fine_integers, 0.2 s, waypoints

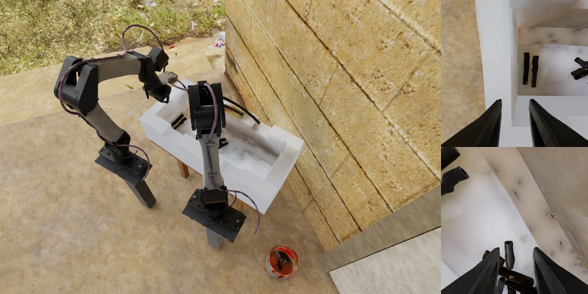R 319 36 439, 17 18 -97, 77 -64 2, 37. L 283 206 551, 23 -2 -97, -10 -100 0, 30. Camera -252 -374 1401, 45 26 -85, 50 -87 0
31913,3553,43870,-27421,-12973,-3501,3706,28273,20648,55051,31029,-1491,3677,3014

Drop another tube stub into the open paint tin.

30918,3439,41508,-27259,-13439,-2859,3208,28273,20648,55050,31032,-1495,3661,3004
